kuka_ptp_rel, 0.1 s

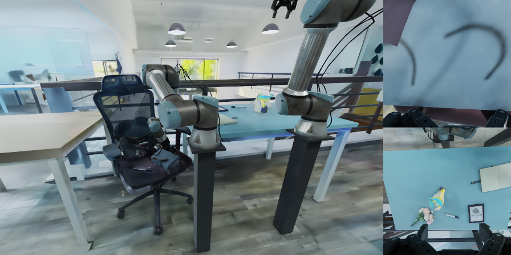R joints 74 -104 54 -57 -87 -15, 350 -262 664, 29 -3 -96, 2 100 -3, 87. L joints 105 -21 89 15 115 245, 450 454 -282, 22 -38 -90, 79 61 -7, 88. Camera -661 506 350, 92 -18 -34, -19 -98 0

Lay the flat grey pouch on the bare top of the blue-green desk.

R: GRIP(87.6)
L: PTP_REL {A1 0.29, A2 -0.29, A3 0.65, A4 -0.38, A5 -0.59, A6 0.01}
